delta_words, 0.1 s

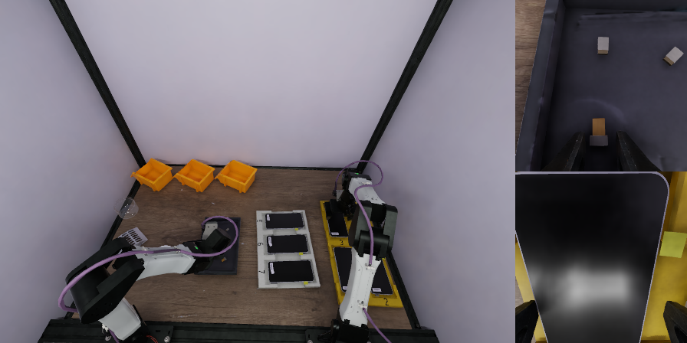R 362 831 512, 0 100 0, 100 0 -5, 87. L -169 839 392, -5 78 63, 100 1 7, 21. Camera 859, 1 73 69, 100 -1 0

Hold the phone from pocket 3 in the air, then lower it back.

R left 5 up 3 away 3 tipaway 1 tipright 1 open 1 L down 1 near 1 tipaway 0 close 7
